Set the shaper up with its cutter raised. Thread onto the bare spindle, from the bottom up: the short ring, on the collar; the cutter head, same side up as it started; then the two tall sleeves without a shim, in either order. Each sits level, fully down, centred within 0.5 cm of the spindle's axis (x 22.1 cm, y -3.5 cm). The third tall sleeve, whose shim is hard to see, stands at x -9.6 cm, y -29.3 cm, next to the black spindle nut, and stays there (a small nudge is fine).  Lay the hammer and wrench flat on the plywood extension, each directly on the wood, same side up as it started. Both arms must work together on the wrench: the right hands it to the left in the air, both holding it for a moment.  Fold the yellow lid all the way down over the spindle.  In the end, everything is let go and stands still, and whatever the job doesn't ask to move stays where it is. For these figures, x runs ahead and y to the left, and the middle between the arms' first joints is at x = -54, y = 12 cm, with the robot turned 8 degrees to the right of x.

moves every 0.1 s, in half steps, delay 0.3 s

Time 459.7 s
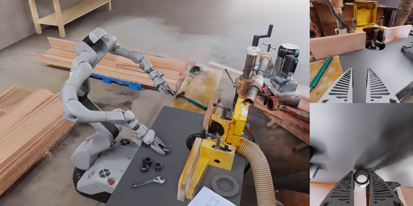C534 R516823575570571490515500599045e382732555 L532793693560550437428500431041e416724797

R500474500
R500450500
R508436497511512496490
R509442495521524494490
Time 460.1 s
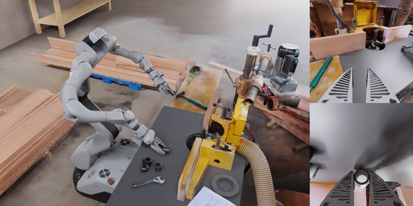C534 R516822575570571490515500599045e382731555 L532793693560550437428500431041e416724797

R509450495528530494490
R505458496531532493490
R503464497534534494490
R501470497534536494490e487506505
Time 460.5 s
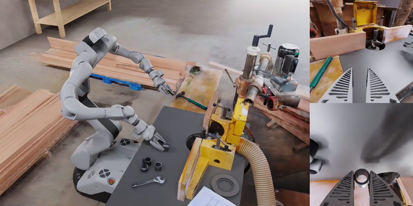C534 R516813575570571490525489596045e381728554 L532793693560550437428500431041e416724797

R503470497534538494490e486512507
R489492506537536497490
R494486507537536495490
R500476500536536493490
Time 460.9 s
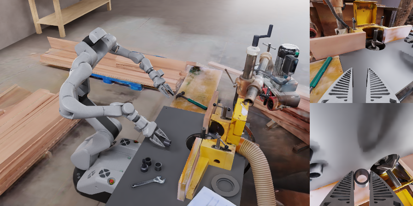C534 R518805574571570489546466582045e379727553 L532793693560550437428500431041e416724797

R502476499537536495490
R504474499535536496490
R507472502534536494490e496526512
R506476504536536493490e495534517
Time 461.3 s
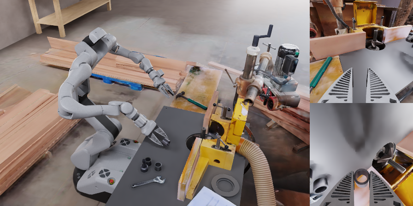C534 R516802575570571490563446555045e377728554 L532793693560550437428500431041e416724797

R495496515539536496490
R501490515537534497490
R513478512537534495490
R517476513538536493490
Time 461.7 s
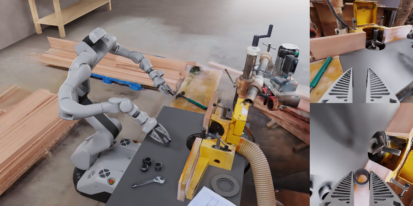C534 R518796574570570489570433522045e377732556 L532793693560550437428500431041e416724797

R524478519538536493490e527562539
R531480521538534493490e536566546
R542482527540534492490
R549482529540534492490
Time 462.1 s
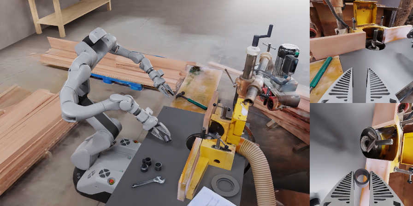C534 R521793576571570490569429486045e380739560 L532793693560550437428500431041e416724797

R557476532539534490490
R557478534539534490490
R557476534541534489490
R557476534541532489490
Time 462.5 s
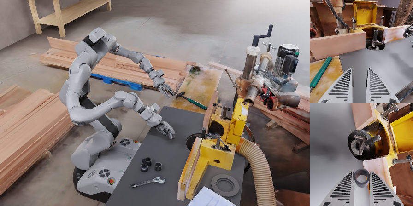C534 R528790580572569490557433452045e390752571 L532793693560550437428500431041e416724797

R559476532539532490490
R557478532540532492490
R557476534541534491490e571522625
R556476537541534489490e570514657
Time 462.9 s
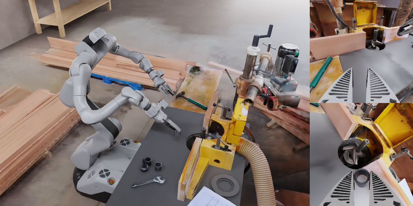C534 R539787585574567491538447424045e403760586 L532793693560550437428500431041e416724797

R555486550541532491490
R554492555544530492490
R555486550541528491490
R556476541537528491490
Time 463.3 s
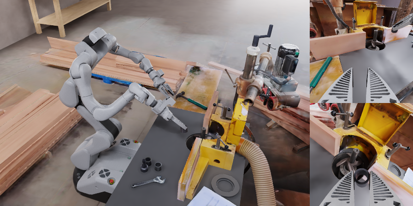C534 R550782588576564488513467406045e417763610 L532793693560550437428500431041e416724797

R547478536529522492490
R541478536523516492490e534450575
R526482525513508495490
R513484512
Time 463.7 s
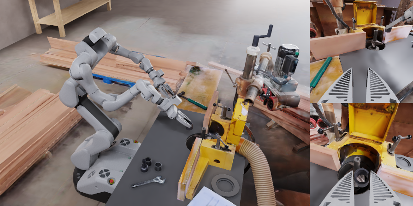C534 R559782594576563488491492401045e428756634 L532793693560550437428500431041e416724797

R506488498
R503494497
R503494497
R502494495
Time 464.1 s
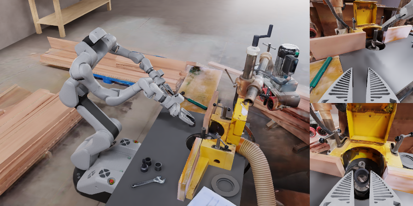C534 R563780598577563489486500401045e431751642 L532793693560550437428500431041e416724797

R501494497
R502496499
hold
hold
hold
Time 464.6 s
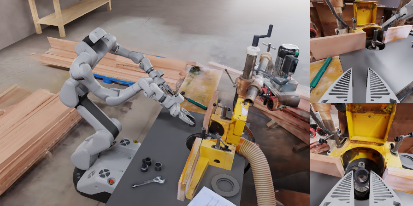C534 R563780598577563489486500401045e431751642 L532793693560550437428500431041e416724797

hold
R522504496
R545506494
R565504502
R569500502
R555498505e530480476
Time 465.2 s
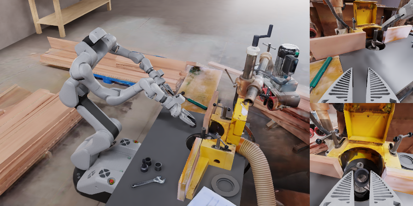C534 R565781596577563488484500401045e433749642 L532793693560550437428500431041e416724797

R545498507e522488473
R535504491
R524502495
R514502503
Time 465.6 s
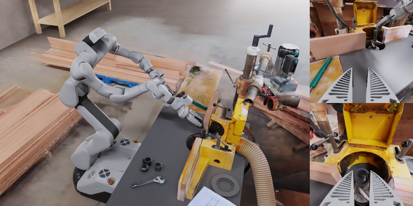C534 R577782596577563489485501401045e440744640 L532793693560550437428500431041e416724797

R511510507
R509516507e498512482
R507514508e496514478
R500516494
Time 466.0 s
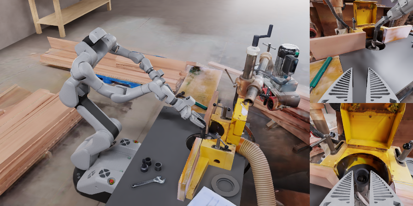C534 R580783594577563488485500401045e442742638 L532793693560550437428500431041e416724797

R500516500500498506490
R500516500500498511490
R502508499502500510490
R502510499502500510490
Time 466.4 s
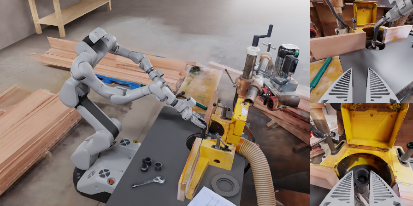C534 R582785596577563489486501401045e442743635 L532793693560550437428500431041e416724797

R502512499502500512490e525478474
R502510499502500512490e522478473
R501504496500500506490
hold
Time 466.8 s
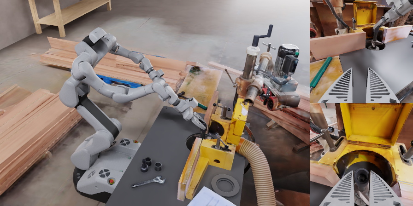C534 R582788596573568490486500401045e446739633 L532793693560550437428500431041e416724797

hold
hold
R498514501
R496526501
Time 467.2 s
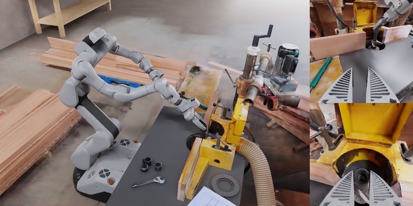C534 R583788595570571491486501401045e448737630 L532793693560550437428500431041e416724797

R496546501
R496560501
R496544499
R496538501e491518486
R498540501e489518483
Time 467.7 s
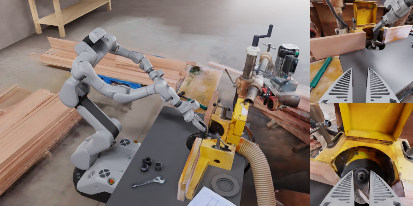C534 R583793595570570490486500401045e447738630 L532793693560550437428500431041e416724797

R495544498
R496530499
R498526501
R498524501
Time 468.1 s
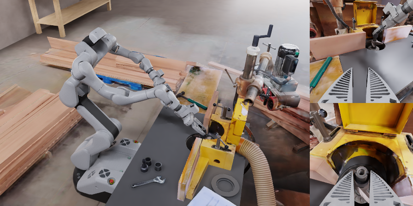C534 R583800595570571490486500401045e446741629 L532793693560550437428500431041e416724797

R498522501
R498520501e493512486
R496516501e492512484
R497514497
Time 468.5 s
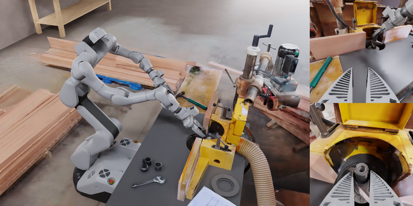C534 R583804595570571490486500401045e445742628 L532793693560550437428500431041e416724797

R497516499
R498518501
R498516501
R498510501
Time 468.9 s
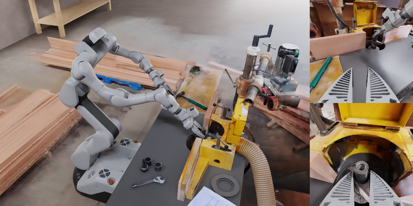C534 R583806595570571490486500401045e445743626 L532793693560550437428500431041e416724797

R498508501e495508491
R498506501e495508491
R497504499
hold
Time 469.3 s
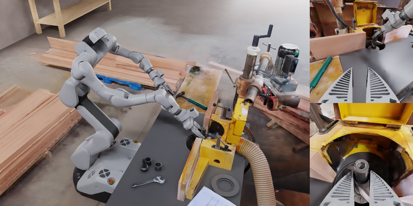C534 R583808596570571490486500401045e445743626 L532793693560550437428500431041e416724797

hold
hold
hold
R500502500500500500518
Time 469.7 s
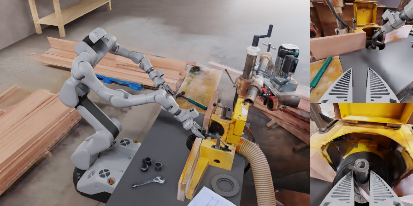C534 R582808596570571490486500401045e444743625 L532793693560550437428500431041e416724797

R500502500500500500518
R500502500500500500517
R499502504
R499502504
